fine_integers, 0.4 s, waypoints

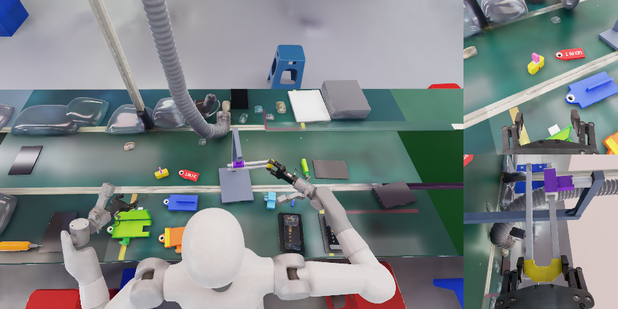R 473 -235 268, 65 76 -1, 1 1 100, 54. L 356 414 204, 74 -34 -58, -41 -91 1, 70. Camera -97 -16 1244, 55 -3 -84, -4 -100 2
47325,-23494,26801,6759,18225,18018,5385,35565,41358,20353,25701,-5446,13237,7040

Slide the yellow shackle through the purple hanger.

46674,-16898,26772,6711,18283,18069,1264,35565,41358,20353,25701,-5446,13237,7040
